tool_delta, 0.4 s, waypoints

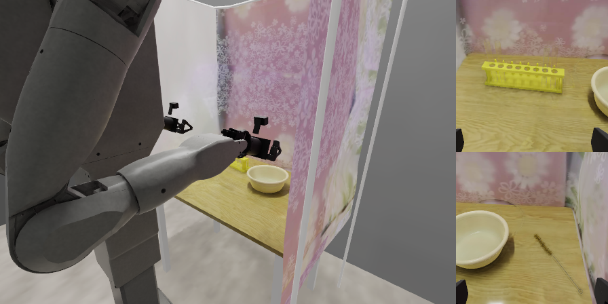R 145 266 759, 64 34 69, 74 -1 -68, 89. L -217 263 1091, 64 32 70, 74 0 -68, 89. Base. Camera 610, 0 34 94, 100 0 0

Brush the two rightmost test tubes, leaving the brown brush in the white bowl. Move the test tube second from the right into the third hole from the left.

R500500500 L500500500500500500499 B518507500
